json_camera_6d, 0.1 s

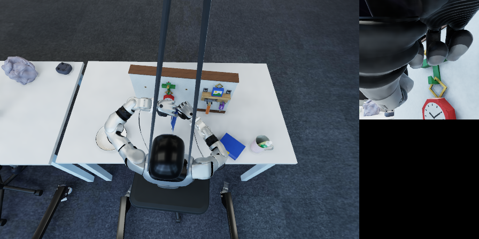R -26 -54 1034, -86 8 50, -35 -80 -48, 16, tips -41 78 127, -38 107 127, -32 75 77, -47 78 73, -57 81 60. L -46 -23 925, 12 42 90, 99 2 -14, 38, tips 12 72 133, 10 124 131, 14 81 76, 29 84 75, 42 84 66. Camera 1057, 2 -48 -88
{"right": {"position": [-0.026, -0.054, 1.034], "rotation": [-0.363, 0.593, -0.719, -0.354, -0.801, -0.483], "gripper": 0.016, "thumb": [-0.041, 0.078, 0.127], "index": [-0.038, 0.107, 0.127], "middle": [-0.032, 0.075, 0.077], "ring": [-0.047, 0.078, 0.073], "little": [-0.057, 0.081, 0.060]}, "left": {"position": [-0.046, -0.023, 0.925], "rotation": [0.072, -0.908, 0.412, 0.990, 0.016, -0.138], "gripper": 0.038, "thumb": [0.012, 0.072, 0.133], "index": [0.010, 0.124, 0.131], "middle": [0.014, 0.081, 0.076], "ring": [0.029, 0.084, 0.075], "little": [0.042, 0.084, 0.066]}}

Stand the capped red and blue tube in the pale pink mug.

{"right": {"position": [-0.026, -0.056, 1.030], "rotation": [-0.361, 0.591, -0.721, -0.338, -0.804, -0.490], "gripper": 0.000, "thumb": [-0.041, 0.078, 0.127], "index": [-0.038, 0.107, 0.127], "middle": [-0.032, 0.075, 0.077], "ring": [-0.047, 0.078, 0.073], "little": [-0.057, 0.081, 0.060]}, "left": {"position": [-0.067, -0.041, 0.904], "rotation": [0.073, -0.905, 0.419, 0.990, 0.013, -0.143], "gripper": 0.042, "thumb": [0.012, 0.073, 0.133], "index": [0.010, 0.123, 0.131], "middle": [0.014, 0.081, 0.076], "ring": [0.029, 0.084, 0.075], "little": [0.042, 0.084, 0.066]}}
